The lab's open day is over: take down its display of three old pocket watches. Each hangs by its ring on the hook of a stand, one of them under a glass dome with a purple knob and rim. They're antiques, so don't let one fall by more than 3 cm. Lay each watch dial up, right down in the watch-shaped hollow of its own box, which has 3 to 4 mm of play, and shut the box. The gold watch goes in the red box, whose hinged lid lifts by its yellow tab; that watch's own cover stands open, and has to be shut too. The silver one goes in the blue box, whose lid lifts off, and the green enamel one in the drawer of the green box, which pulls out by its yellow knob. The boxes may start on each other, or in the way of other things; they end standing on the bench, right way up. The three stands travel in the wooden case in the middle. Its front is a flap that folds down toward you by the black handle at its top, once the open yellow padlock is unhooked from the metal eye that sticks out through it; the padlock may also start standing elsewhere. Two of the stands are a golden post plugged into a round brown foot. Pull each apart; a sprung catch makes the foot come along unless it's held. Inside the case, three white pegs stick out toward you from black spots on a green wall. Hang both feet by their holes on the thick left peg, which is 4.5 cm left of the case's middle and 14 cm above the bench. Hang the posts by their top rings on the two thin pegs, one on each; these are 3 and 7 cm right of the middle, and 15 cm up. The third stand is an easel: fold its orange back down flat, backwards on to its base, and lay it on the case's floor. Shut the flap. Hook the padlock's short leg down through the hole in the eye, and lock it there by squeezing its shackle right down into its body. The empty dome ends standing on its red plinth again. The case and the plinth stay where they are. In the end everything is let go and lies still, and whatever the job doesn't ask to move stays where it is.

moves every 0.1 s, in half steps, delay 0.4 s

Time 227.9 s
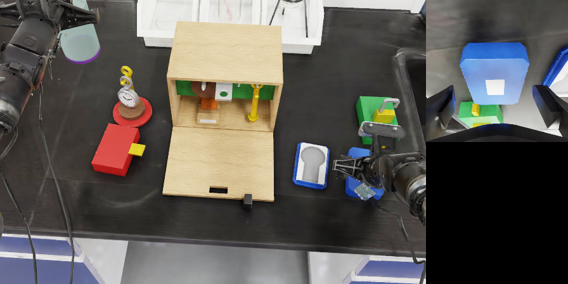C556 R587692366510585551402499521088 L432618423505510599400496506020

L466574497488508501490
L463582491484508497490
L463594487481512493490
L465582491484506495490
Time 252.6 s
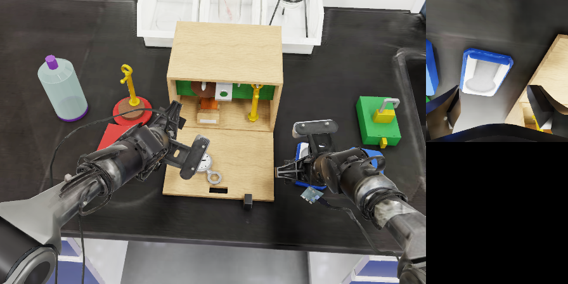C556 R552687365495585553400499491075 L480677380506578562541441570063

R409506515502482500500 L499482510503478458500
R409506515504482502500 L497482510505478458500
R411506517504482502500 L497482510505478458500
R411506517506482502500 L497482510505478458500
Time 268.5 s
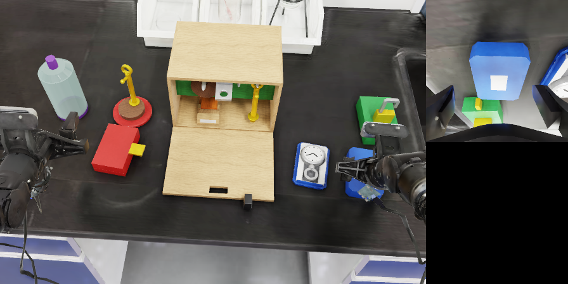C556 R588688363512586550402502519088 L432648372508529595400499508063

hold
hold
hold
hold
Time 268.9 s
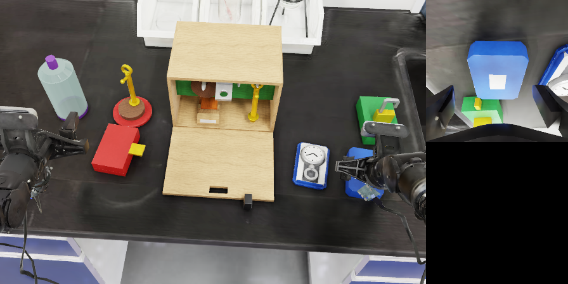C556 R588688364511585551402500520088 L432648372508529595400499508063

hold
R503520510
R504536520
R506550530
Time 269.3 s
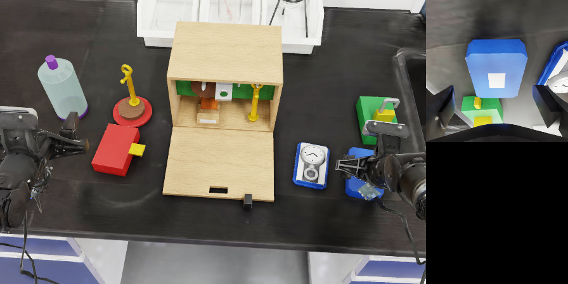C556 R588688364510585552402499521088 L432648372508529595400499508063

R507550538
R507536536
R506524530
R504508520
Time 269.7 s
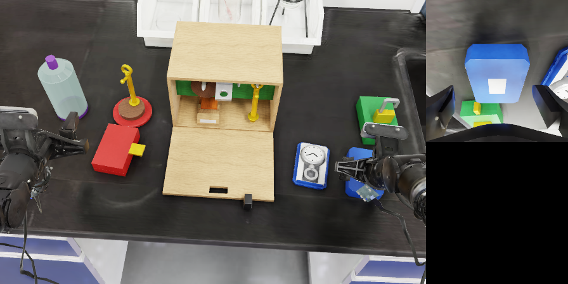C556 R588693365510586550402499520088 L432648372508529595400499508063

R503498516
R501494512
R503494508
R501494508502502498492
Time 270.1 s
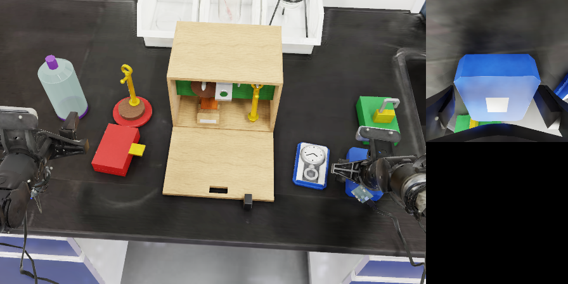C556 R589700369509586550402499520088 L432648372508529595400499508063

R501494508502502498492
R500494506502502498485
R498496502502500498485
R496498500500498500485
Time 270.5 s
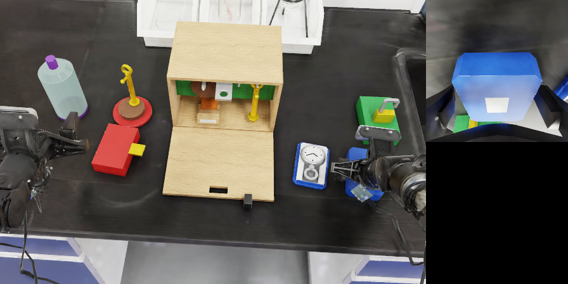C556 R589700369510586550402499520086 L432648372508529595400499508063

R496498500500498500485
R496498500500498500492
R498498500500500500492
R498484500500500500492
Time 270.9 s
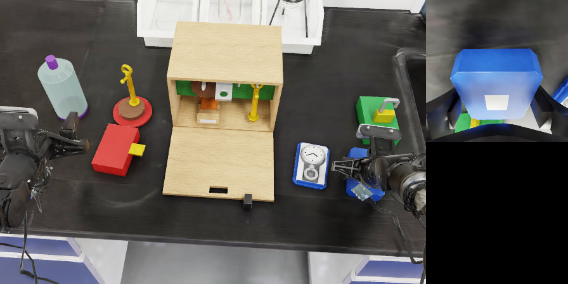C556 R589700370511585551402500521074 L432648372508529595400499508063

R498470500
R494444500
R490418501
R462404501498498502490
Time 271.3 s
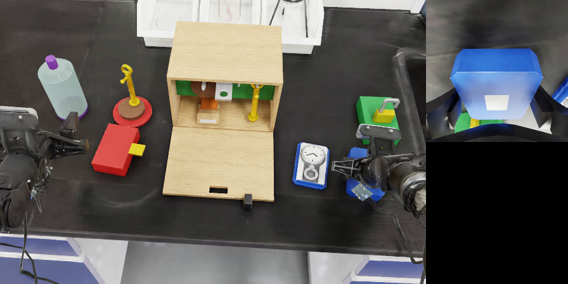C556 R589699370511585551402500521074 L432648372508529595400499508063

R434402501496496504490
R411410495492498505490
R399416492492500505490
R410458501496506502490
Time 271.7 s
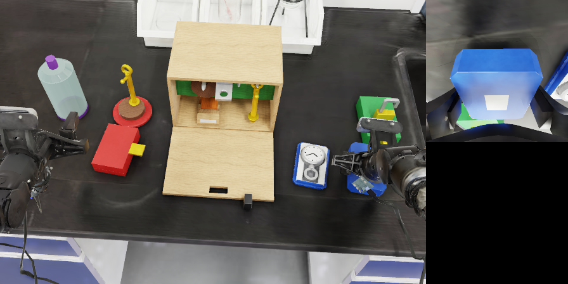C556 R588691371511586550402500521074 L432648372508529595400499508063

R431496511500508500490
R449520518502508496490
R473538516502508496490
R485540515502506496490
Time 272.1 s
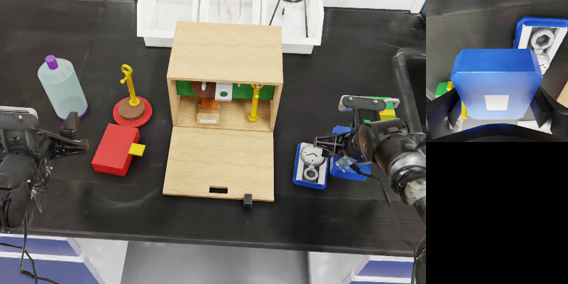C556 R571679372507587548402498518074 L432648372508529595400499508063

R491530515
R495524514504502498490
R497516512
R497512512
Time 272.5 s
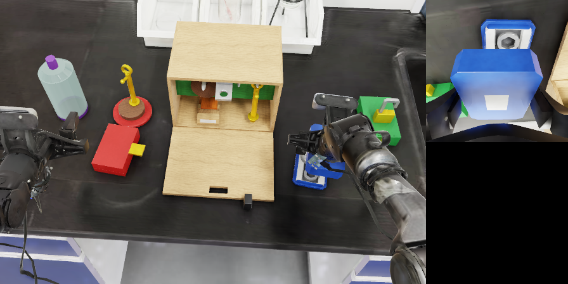C556 R563683374510587548402499522074 L432648372508529595400499508063

R499510510506500498490
R499508510506500496490
R499508508506500496490
R500512504
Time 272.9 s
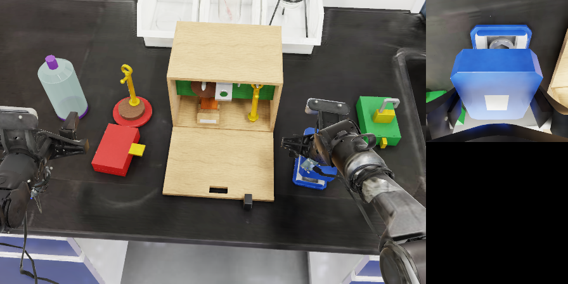C556 R562688375510587549403499523074 L432648372508529595400499508063

R502508500
R506504498
R508502497
R508500497
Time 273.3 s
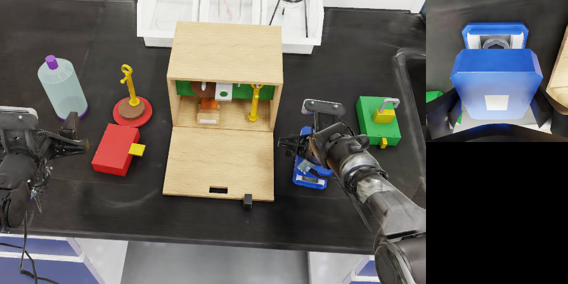C556 R560689377511585551403499523074 L432648372508529595400499508063

R508500497
R506500498
R504500498
hold
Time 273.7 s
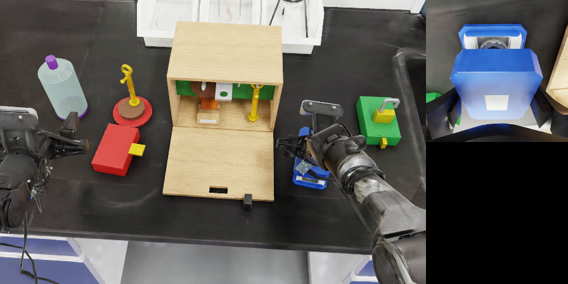C556 R560690377511585551403499523074 L432648372508529595400499508063

hold
R500496502
R500496502
R500496502
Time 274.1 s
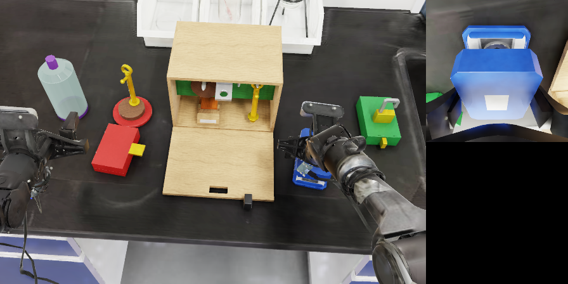C556 R561691377512585551403500523074 L432648372508529595400499508063

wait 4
R500510500498502502490
R500520500496502502490
R500526500494504502490
R500526500494504502490
R500520498496504502490
R500512496
R500508498
R500508498
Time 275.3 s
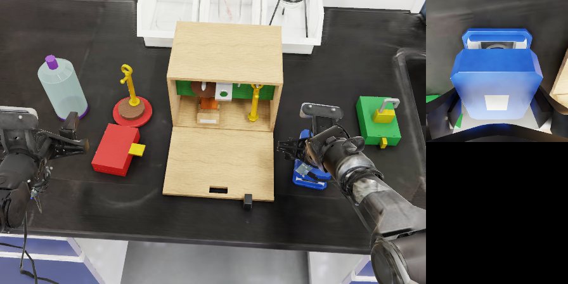C556 R561692377512586550403501523074 L432648372508529595400499508063

R500508498
R500506498
R500504498
hold
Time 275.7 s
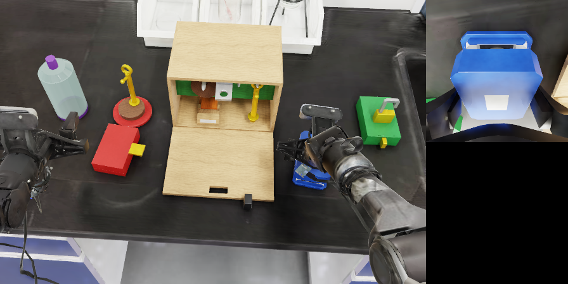C556 R561693377512586550403500523074 L432648372508529595400499508063

R500506498
R502510498
R502514498
R502516500
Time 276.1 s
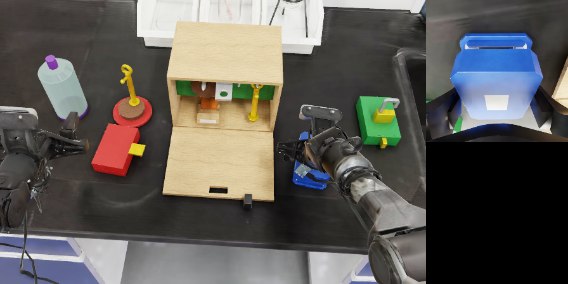C556 R561694377512586549403500524074 L432648372508529595400499508063

R502518502
R502520504
R502516506
R502510504
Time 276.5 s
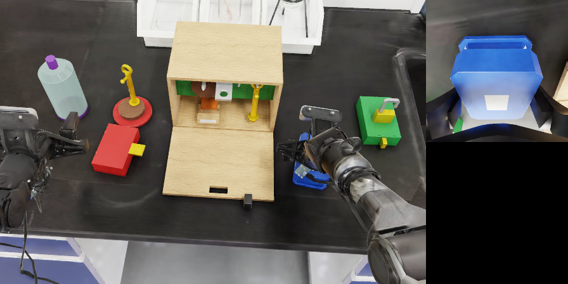C556 R561695376512587549403500525074 L432648372508529595400499508063

R502504502
R502502502
R502502502
R502502504
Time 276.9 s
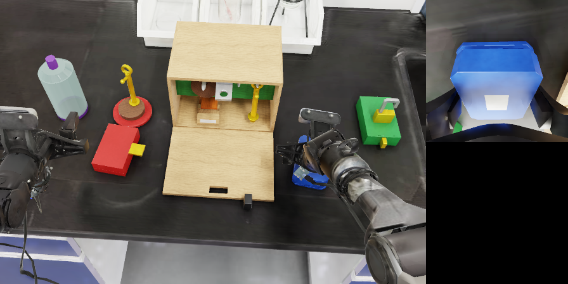C556 R561697377512587548403499525074 L432648372508529595400499508063

hold
hold
hold
hold
hold
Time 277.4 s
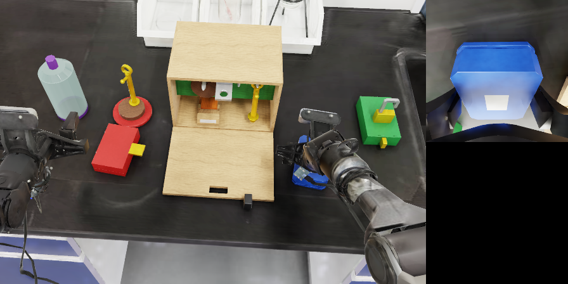C556 R561698377512587548403500525074 L432648372508529595400499508063

hold
R502502498498500498516 L514504527492502499500
R502502498500500500516 L526510554486504499500
R502502498500500500512 L531516570480506500500
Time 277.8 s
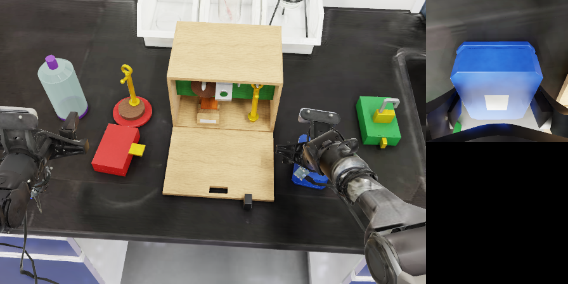C556 R561698377512586549403500524074 L432648372508529595400499508063

L538526571476506502492
L542532571476506502492
L541528563478506502495
L543528561478506502494
